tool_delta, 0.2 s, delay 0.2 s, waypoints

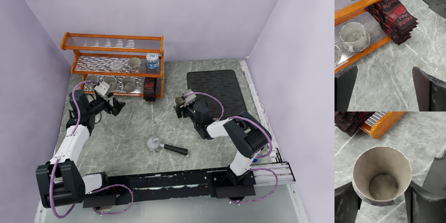R 66 878 489, -55 27 79, 82 0 57, 56. L -237 765 458, 59 29 75, 78 1 -62, 81. Camera 957, 0 89 45, 100 0 0

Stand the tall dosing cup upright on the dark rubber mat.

R469500508501500500484 L500499501501500500499
